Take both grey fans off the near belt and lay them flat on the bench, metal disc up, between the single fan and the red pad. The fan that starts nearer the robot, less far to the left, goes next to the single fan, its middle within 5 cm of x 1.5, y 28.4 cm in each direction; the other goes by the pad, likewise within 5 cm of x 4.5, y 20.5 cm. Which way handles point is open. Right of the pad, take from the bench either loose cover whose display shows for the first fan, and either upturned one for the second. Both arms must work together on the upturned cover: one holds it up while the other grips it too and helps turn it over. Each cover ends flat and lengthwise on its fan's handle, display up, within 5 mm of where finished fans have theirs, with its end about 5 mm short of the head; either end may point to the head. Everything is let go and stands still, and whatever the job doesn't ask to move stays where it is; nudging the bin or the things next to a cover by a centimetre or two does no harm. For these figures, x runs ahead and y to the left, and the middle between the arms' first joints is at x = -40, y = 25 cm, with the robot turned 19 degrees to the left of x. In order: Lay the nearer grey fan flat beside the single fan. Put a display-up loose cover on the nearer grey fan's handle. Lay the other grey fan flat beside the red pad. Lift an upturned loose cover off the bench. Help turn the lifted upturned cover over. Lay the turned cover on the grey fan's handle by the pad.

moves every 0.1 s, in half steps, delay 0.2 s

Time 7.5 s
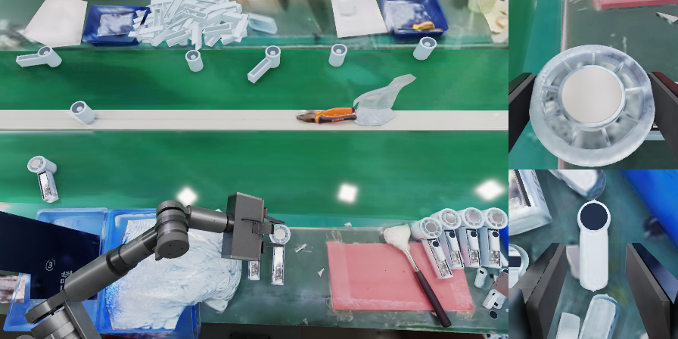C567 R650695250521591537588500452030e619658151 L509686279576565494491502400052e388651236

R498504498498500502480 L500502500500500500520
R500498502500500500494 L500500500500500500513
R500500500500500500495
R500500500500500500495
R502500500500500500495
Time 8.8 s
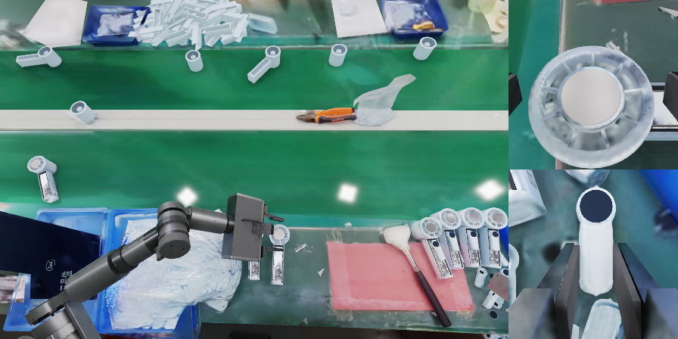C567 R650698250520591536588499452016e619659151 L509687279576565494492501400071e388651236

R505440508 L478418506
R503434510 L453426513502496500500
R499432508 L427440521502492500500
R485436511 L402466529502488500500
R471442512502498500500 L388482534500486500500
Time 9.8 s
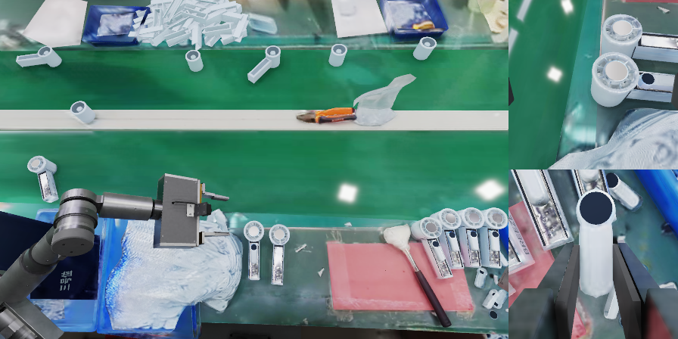C567 R636674252519591536590499456016e623656165 L472664288577564505506501400080e360650237

R411494510500492500500 L378504535500484500500
R411492514502490500500 L378506533500486502500
R411492514502490500500e476510536 L378504533500486502500
R411494512502492502500e477508538 L378504535500484502500
R413494512502490500500 L378504533500484500500
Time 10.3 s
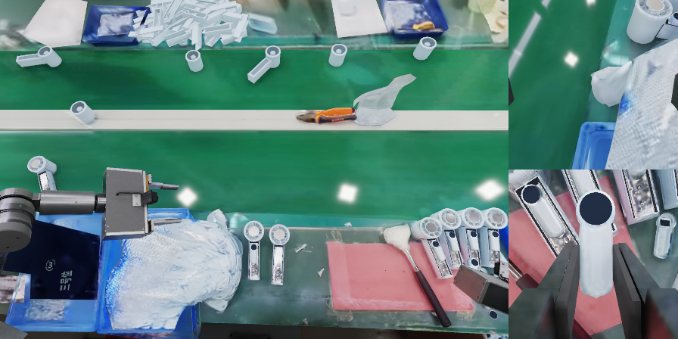C567 R613672255516591538593499463016e616660174 L441664297575564515519501402080e339648229

R413494512502490500500 L380504531500484500500
R411494514502490500500 L378506533498484502500
R409496515502490500500 L378506533498484502500
R409498515502492502500 L378504535500484502500e460486467
R409498513500492502500 L380506533500484500500e466488470
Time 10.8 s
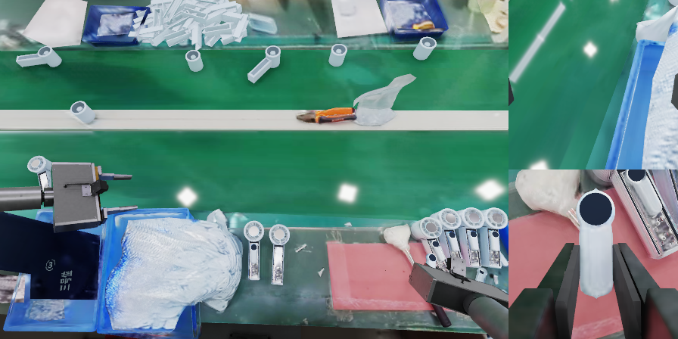C567 R590672258513591539596499471016e607662184 L410664305573564525533500405080e323644220

R409498513500490500500e457500545 L382504533500484500500
R409498515502490500500e459500541 L380504531498484500500
R411500514502490500500 L380504531498484500500
R409502513500490502500 L380506533500484500500
R409502511500490502500 L380506533500484502500
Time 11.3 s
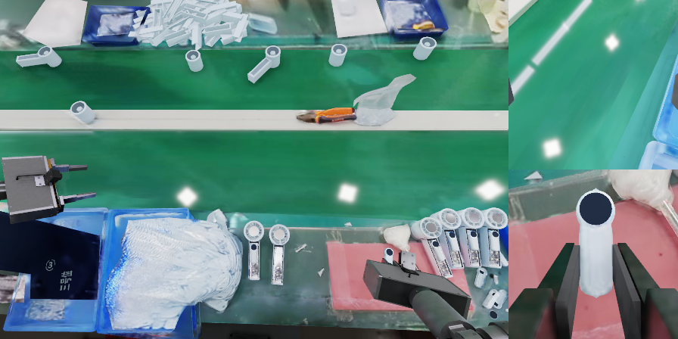C567 R567672261510591540597499478016e594664195 L379665314569563535546500411080e313639213

R409502513500492500500 L382504533498484500500
R407500513500492500500 L382504533500484500500e490482507
R407500513502490502500 L380504533500484500500e493482511
R407502511502490502500 L382502533500484498500
R414504508500490500500 L382500535500484500500
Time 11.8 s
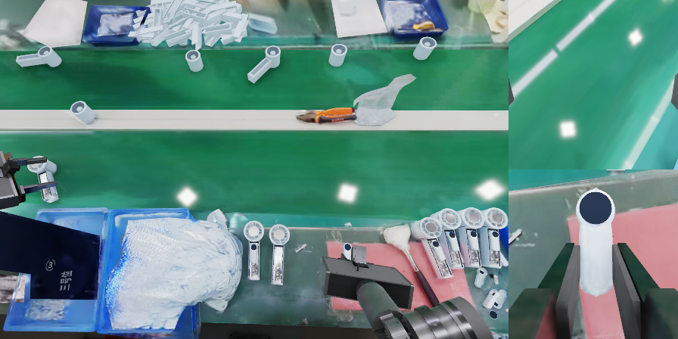C567 R544673264507591541599499485015e579664202 L348667323563564544558500418080e308634212

R418504508500490500500 L384500534500484500500
R434512503 L392510534498484500500
R448518500 L400516537498484500500
R464520497 L448524532500492498500
R474518496 L494530525
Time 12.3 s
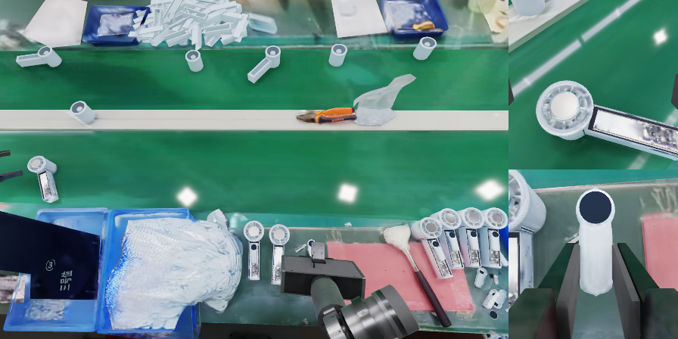C567 R524675266505591542600499491015e567663205 L318669332556564552569500427080e306626218

R486510497 L507520514
R494502498 L504504506
hold
hold
hold
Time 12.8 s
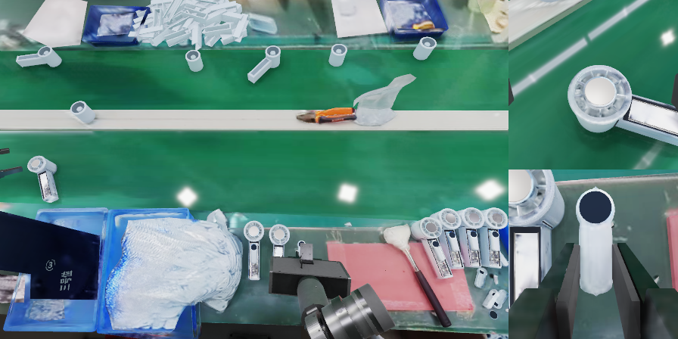C567 R520678266505591541600499491015e564664204 L313674336555564554570499429080e308623224

hold
R484508497 L506516502
R465516492 L514534505
R453520487502500502500 L521544509500500502500
R449522488 L523546508
R455524487500500500500 L521540507
R461524491 L515532507
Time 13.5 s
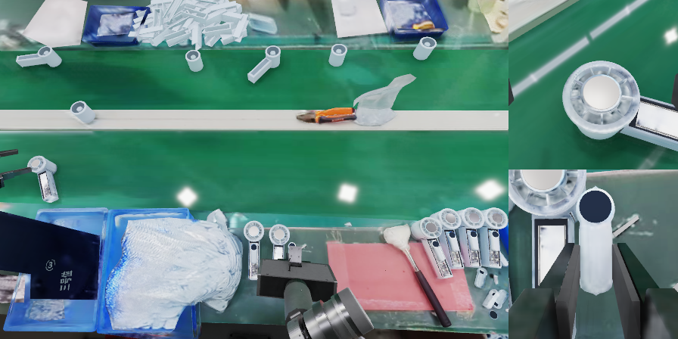C567 R512681265504590543600500491015e560665202 L316680337554564554570501429080e310625225

R477520494 L513526509
R490518497 L513522511
R496518498 L508512505
R500518500 L504504502
R500512500 L500502500500498500460
